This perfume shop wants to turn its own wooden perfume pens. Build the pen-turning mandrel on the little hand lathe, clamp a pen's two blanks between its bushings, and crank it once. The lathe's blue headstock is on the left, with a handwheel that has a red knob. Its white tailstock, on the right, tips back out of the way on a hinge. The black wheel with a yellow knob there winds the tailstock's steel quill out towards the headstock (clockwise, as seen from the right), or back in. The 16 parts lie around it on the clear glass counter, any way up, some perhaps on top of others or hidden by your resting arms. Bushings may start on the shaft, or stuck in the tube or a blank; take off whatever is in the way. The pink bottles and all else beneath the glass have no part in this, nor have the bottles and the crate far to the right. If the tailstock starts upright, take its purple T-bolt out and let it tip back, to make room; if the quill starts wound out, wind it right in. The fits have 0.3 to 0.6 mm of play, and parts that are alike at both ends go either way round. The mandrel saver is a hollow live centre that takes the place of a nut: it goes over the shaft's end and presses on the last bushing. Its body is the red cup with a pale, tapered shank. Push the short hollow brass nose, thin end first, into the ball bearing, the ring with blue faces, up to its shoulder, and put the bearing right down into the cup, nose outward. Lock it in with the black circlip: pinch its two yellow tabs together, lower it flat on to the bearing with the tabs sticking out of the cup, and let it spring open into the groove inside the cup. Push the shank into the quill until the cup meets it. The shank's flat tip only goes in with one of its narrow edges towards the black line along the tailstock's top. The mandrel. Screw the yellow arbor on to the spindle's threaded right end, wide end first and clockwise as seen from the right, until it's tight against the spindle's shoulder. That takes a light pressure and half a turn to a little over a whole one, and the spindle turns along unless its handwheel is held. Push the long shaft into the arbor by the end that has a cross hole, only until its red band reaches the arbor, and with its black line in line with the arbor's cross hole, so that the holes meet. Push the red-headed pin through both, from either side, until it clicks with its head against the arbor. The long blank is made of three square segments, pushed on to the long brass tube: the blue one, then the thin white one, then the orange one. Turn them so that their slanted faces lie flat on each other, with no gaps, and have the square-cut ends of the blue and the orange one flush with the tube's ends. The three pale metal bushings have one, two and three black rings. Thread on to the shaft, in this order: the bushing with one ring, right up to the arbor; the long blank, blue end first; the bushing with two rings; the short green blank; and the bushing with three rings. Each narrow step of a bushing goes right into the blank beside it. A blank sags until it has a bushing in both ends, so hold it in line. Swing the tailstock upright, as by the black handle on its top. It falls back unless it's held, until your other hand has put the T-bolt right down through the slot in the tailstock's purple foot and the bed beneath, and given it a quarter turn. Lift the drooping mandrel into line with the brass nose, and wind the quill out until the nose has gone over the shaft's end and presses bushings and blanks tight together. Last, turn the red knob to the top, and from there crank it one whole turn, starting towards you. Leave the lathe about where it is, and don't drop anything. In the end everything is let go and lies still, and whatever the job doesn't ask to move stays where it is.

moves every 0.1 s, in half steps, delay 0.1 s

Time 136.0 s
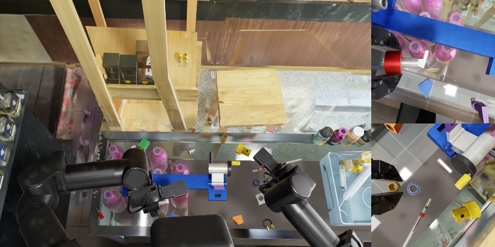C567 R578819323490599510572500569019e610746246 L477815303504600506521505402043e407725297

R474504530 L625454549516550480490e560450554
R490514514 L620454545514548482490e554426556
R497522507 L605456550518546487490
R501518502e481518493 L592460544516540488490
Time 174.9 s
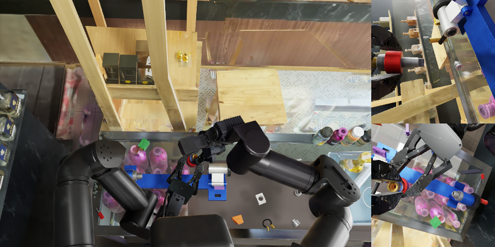C567 R510778336468595496464491593019e599724292 L510788338534533588410485540043e436711312

R499504498
hold
hold
R500502500500494500490
R500502500502488499490
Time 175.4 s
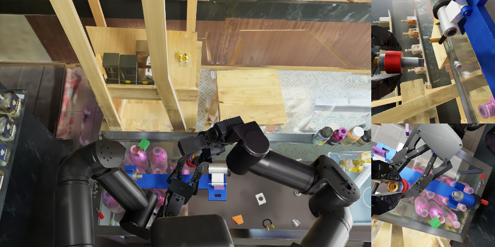C567 R510778336468595496463491592019e599725292 L510788338534533588410485540043e436711312

R500502500502492499490
hold
R502502499498506501490
R502502499497510499490
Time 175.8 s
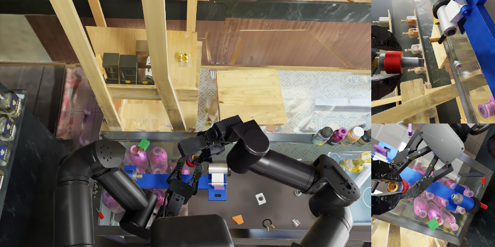C567 R510779336468595496459491591019e599725292 L510788339534533588410485540043e436711312

R500502500497512499490
R501502502498512501490
R501502502498508501490
hold
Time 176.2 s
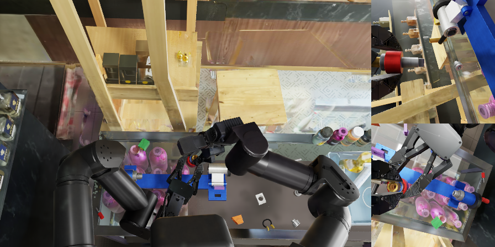C567 R510779336468595496466492594019e599725292 L510788338534532588410485540043e436711312

R500500500500496500490
R500500500502490499490
R500500500502494499490
hold
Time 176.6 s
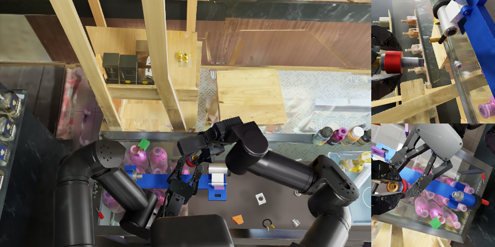C567 R510779336468595496463492593019e599725292 L510788339534532588410485540043e436711312

hold
hold
R500506500
R498512501
R497516499
